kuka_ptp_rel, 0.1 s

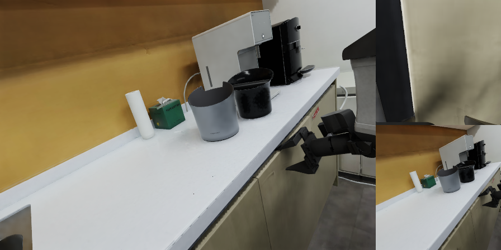R joints -25 140 46 70 -24 80, 460 -95 -121, 93 1 -37, -37 -1 -93, 74. Camera 204 451 279, 76 -57 -32, -65 -71 -28

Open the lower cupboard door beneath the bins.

PTP_REL {A1 0.06, A2 -1.10, A3 -1.34, A4 -0.46, A5 1.18, A6 -0.13}
